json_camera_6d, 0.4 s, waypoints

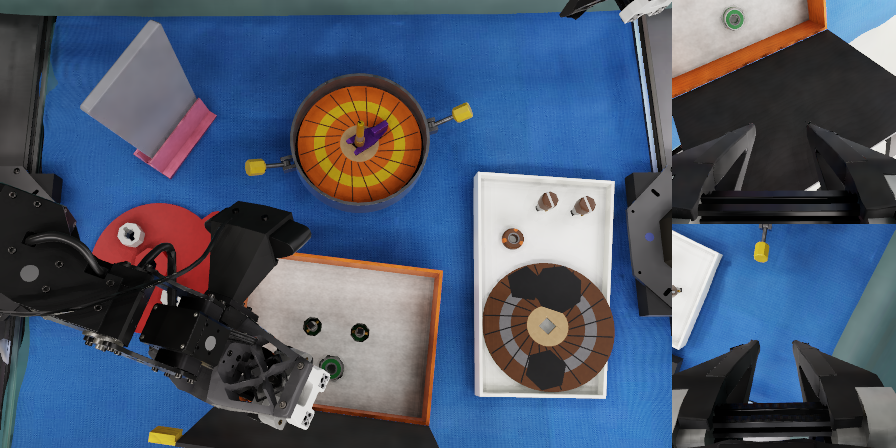R 230 -232 607, -25 32 92, -40 -89 20, 25. L -50 150 539, 40 47 79, 82 19 -53, 39. Camera 792, -2 -21 -98
{"right": {"position": [0.230, -0.232, 0.607], "rotation": [-0.880, 0.320, -0.350, -0.404, -0.893, 0.198], "gripper": 0.025}, "left": {"position": [-0.050, 0.150, 0.539], "rotation": [0.397, -0.864, 0.308, 0.824, 0.188, -0.535], "gripper": 0.039}}

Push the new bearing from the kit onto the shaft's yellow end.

{"right": {"position": [0.230, -0.232, 0.607], "rotation": [-0.879, 0.322, -0.352, -0.406, -0.892, 0.198], "gripper": 0.026}, "left": {"position": [-0.008, 0.158, 0.649], "rotation": [0.134, -0.966, 0.220, 0.990, 0.123, -0.065], "gripper": 0.040}}
